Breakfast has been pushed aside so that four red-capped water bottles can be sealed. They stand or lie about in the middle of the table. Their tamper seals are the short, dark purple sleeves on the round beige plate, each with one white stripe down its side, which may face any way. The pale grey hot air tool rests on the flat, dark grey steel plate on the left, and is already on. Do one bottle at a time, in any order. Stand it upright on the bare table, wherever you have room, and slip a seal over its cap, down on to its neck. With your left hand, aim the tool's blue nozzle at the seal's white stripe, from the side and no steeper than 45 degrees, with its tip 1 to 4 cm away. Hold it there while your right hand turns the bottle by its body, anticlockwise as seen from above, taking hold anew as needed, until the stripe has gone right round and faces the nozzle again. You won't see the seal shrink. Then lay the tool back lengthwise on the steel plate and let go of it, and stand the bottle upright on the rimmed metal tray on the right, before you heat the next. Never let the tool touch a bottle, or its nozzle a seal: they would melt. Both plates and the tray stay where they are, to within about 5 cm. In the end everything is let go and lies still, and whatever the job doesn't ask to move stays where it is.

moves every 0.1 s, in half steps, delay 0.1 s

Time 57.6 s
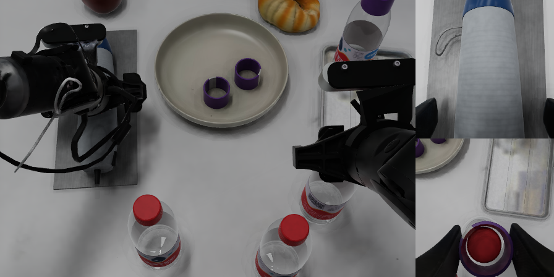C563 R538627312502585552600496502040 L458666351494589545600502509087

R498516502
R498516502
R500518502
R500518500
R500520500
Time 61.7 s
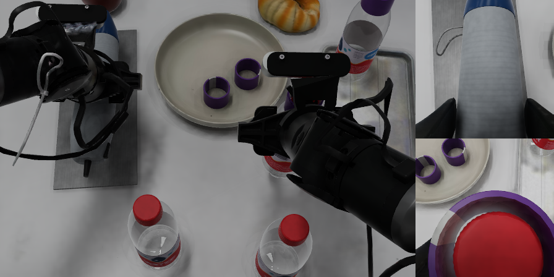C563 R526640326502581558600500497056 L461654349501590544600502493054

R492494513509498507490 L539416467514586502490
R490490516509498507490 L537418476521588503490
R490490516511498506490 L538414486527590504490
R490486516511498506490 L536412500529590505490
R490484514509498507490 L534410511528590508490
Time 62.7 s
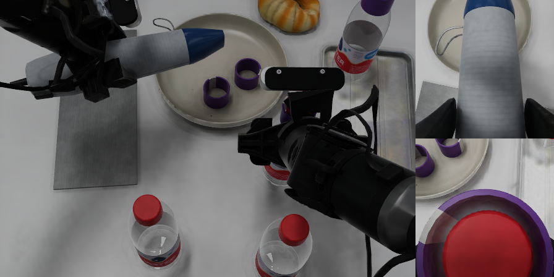C563 R526645326503582557600499497072 L474630345540588525519519404054

R506498501500514502500 L527440514529598491490
R506498501500520500500 L535458503526576488490
R503496504502520500500 L545474493520558489490
R499492504502518502500 L548490484513534490490
R499490506504514501500 L548498482507518493490
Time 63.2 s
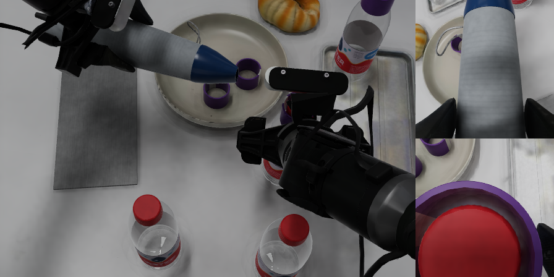C563 R528647325509583555599498486084 L479627346552585509465531412054

R499488506504508501500 L544500481503508493490
R499490506504506501500 L536502486501502496490
R497490507 L525494494
R497490507 L514486502503496493490
R497490507 L509480505503496493490
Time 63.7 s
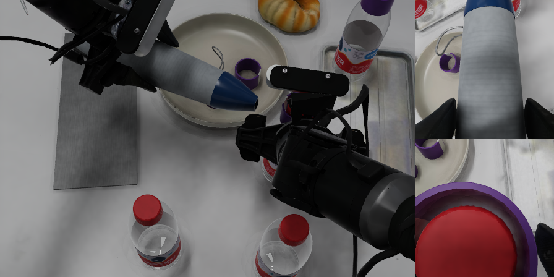C563 R528647325512583555598499481084 L486631342552585505458530414054

R497490507 L505478505503496493490
R497490507 L507476505503496493490
R497492505 L507476505503496493490
R498494502 L507476505503496493490
L507476505503496493490
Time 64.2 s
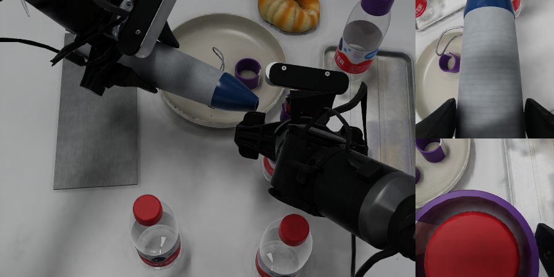C563 R528646325512582556598499481084 L486632342552585505458530414054

L507476505503496493490
R494498501 L506476501503498495490
R486498500 L504478497503498495490
R488498500500498500460 L503478493506500497490
R494498501500498500460 L503480491
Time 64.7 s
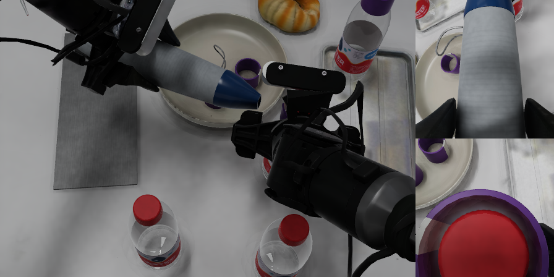C563 R526645325512582556598499481077 L486631342553584505460531414054

R500500500500500500466 L503484491
R500502500500500500480 L501488496
R500496500500482500480 L500490498
R498492500500464500480 L500490498
R496494499500436498490 L500492498
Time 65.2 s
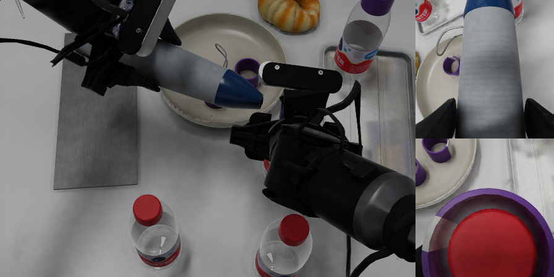C563 R526645326510582557599499485056 L487630342554584506460532414054

R493494497500420500490 L500490498
R493498493498422502490 L500490498
R491494495503430504490 L500490498
R493498493500438502490 L500490498
R491496497505442503490 L500490498
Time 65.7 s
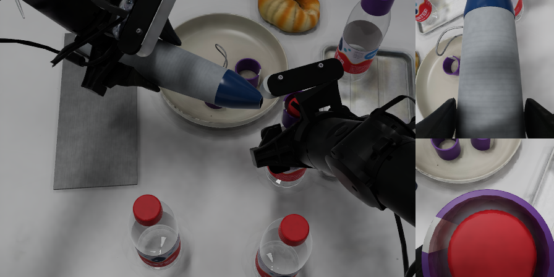C563 R526645325483584552594499533056 L487630342554584506460532414054

R493498495503438504490 L500492498
R491496495503444506490
R489496496503426506490
R487496496501414506490
R487496494501404506490
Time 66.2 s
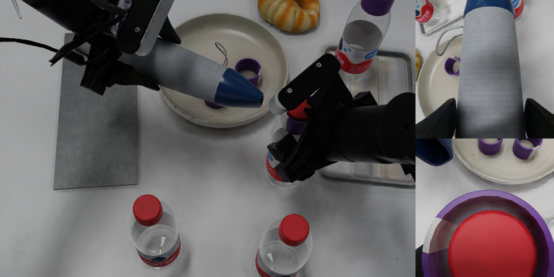C563 R525645325460583539569500572056 L487629341554584507460533414054

R489496492501410504490
R490496489499418504490
R492498489499438504490
R494498489499452504490
R496498490499474504490
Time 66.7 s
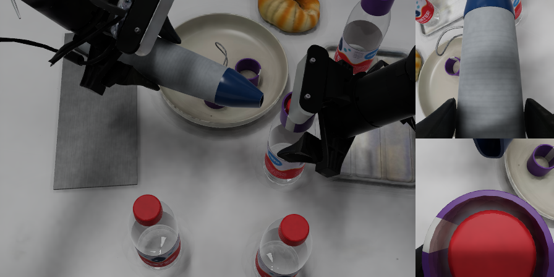C563 R524645325444582511520500598056 L487628341554584507460533414054

R496498490496488503490
R497498492496496503530
R497500494496498503530
R497500496498524502521
R500500502500552502500
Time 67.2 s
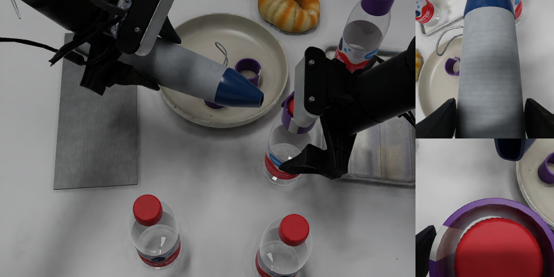C563 R524645323443582506512502599083 L487628341554584507460533414054

R501500506500586502500
R502496514503610504500
R504496515503620504500
R506494515505590505500
R512498512502572502500
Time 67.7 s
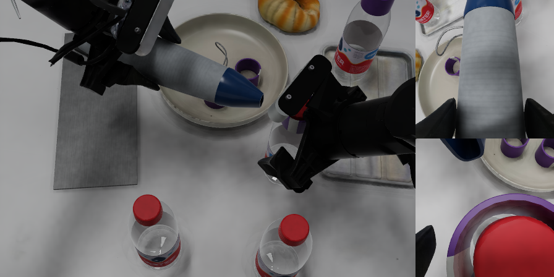C563 R523646323457583535566502575084 L487628341554584507460533414054

R510496511504562501500
R511498504502562500500
R507494507507562503500
R509496503504558501500
R505492507509564503500
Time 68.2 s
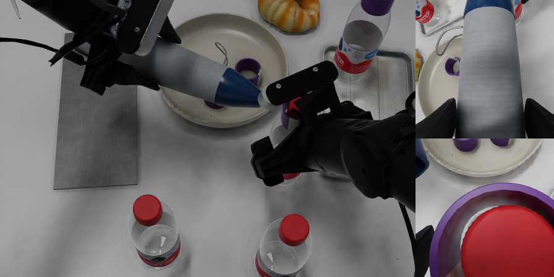C563 R525647324479584549592499540084 L487628341554584507460533414054

R507492507507574503500
R509494507505584503500
R509496507505574503500
R509498503504558501500
R506500501502532500500
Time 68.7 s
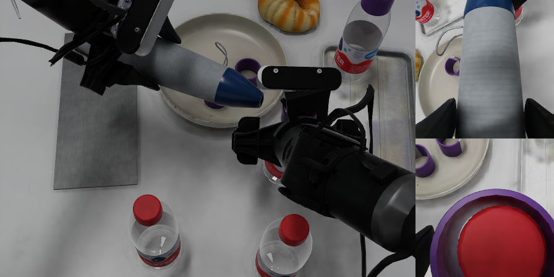C563 R525645325506582557600499491084 L487628341554584507460533414054

R506502499500516500500
R504502499500506500460
R502500500500502500460
R500500500500500500465
R500502500500500500480
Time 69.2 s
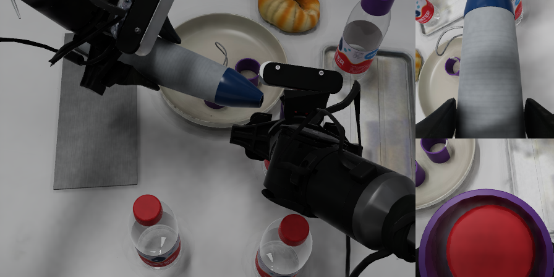C563 R526645325512582557598499481056 L487628341554584507460533414054

R498496500500482500480
R498492500500464500480
R496492499500436500490
R493494497500418502490
R491498493498422502490
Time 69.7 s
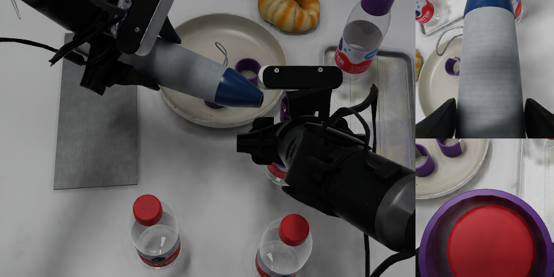C563 R526645326500582557600498503056 L487628341554584507460533414054

R489494498502430502490
R493496495500438502490
R491496495503442504490
R493498493503438504490
R491496495503444506490
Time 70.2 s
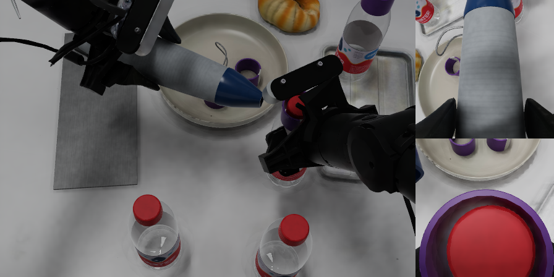C563 R525645325474584548587499549056 L487628341554584507460533414054

R489496496503426506490
R489496496501414506490
R489494494503404506490
R489496492501410506490
R490496489499418504490
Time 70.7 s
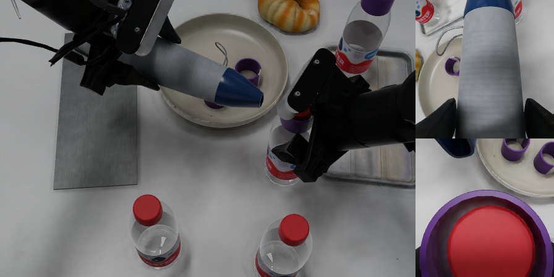C563 R525645325451583527548500588056 L487628341554584507460533414054

R492496489499438504490
R494498489499452504490
R496498490499472504490
R496498490499486504490
R497498492496496503530
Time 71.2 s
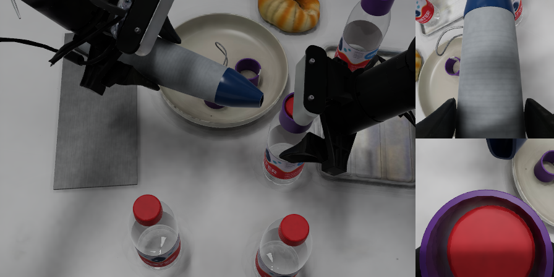C563 R524645324444582507513500599056 L487628341554584507460533414054

R497498492496498503530
R495500497496524503521
R498500502498552502500
R501500506500586502500
R502496514503610504500
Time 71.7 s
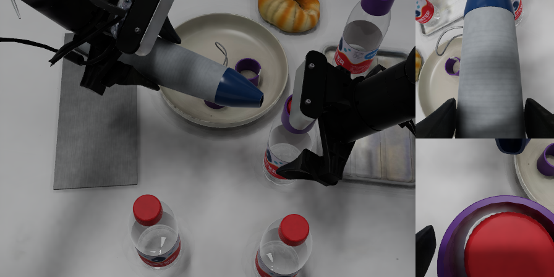C563 R524646323445583512526503597084 L487628341554584507460533414054

R504496515505620503500
R504494515505590503500
R512498512502574500500
R512496510504562501500
R511498506504562501500
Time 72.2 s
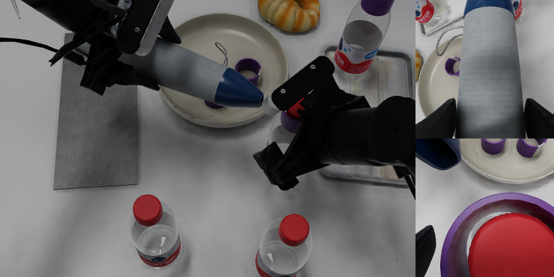C563 R523646324465584542579502562084 L487628341554584507460533414054

R507494507507562503500
R507496503504558501500
R507492507507564503500
R507492507507574503500
R509494507505584503500
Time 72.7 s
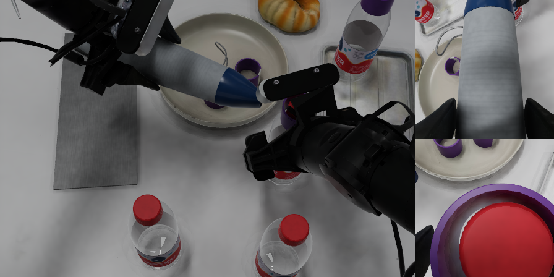C563 R525646325488583554597498524084 L487628341554584507460533414054

R509496507505574503500
R509498503504558501500
R508500501502534500500
R504502499500516500500
R504502499
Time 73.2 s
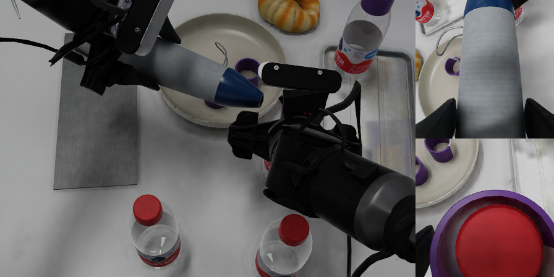C563 R526645325511582557598499482084 L487628341554584507460533414054

hold
hold
hold
R502500502500500500460
R502500502500500500460
R502500502500500500466
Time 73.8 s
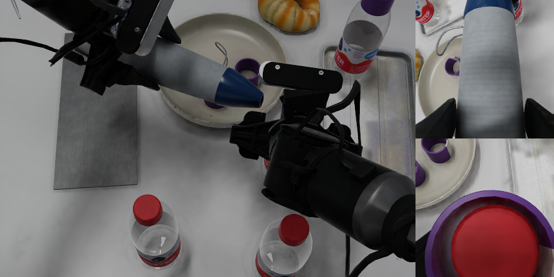C563 R526645325511582557598499481063 L487628341554584507460533414054

R502500502500500500480
R500496502500482500480
R498492502500466500480
R498492498500438500490
R495494497500418502490
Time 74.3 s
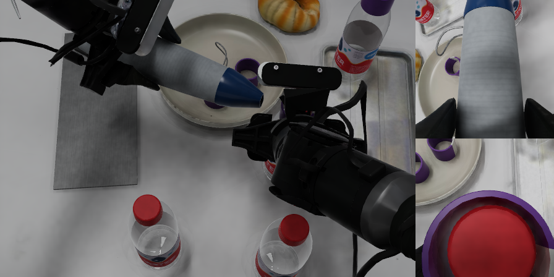C563 R526645326506582557600498492055 L487628341554584507460533414054

R493498493498422502490
R491494497502428502490
R491496495502436502490
R489496496505440503490
R491498493503436504490
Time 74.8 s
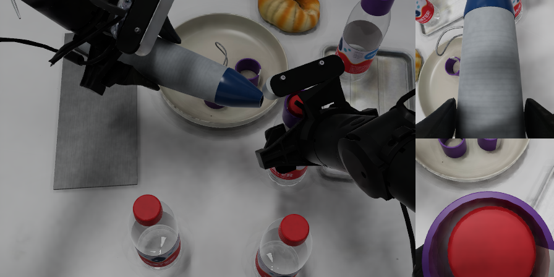C563 R526645326478584550591499541055 L487628341554584507460533414054

R491496495503444506490
R489496494503428506490
R489496494501416506490
R489496494501404506490
R489496492501410506490
